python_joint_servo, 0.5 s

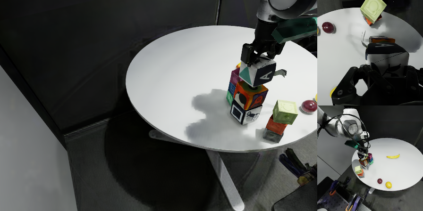R joints 1 19 3 -131 1 149 9, 529 37 228, -2 2 -100, 10 99 2, 70. Camera 142 544 655, 66 -24 -71, -43 -90 -9
arm.servo_j([0.014, 0.327, 0.048, -2.282, 0.010, 2.599, 0.165])
arm.gripper.move(0.070)

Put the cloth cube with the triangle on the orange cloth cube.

arm.servo_j([0.053, 0.304, 0.036, -2.324, -0.026, 2.628, 0.233])
arm.gripper.move(0.029)
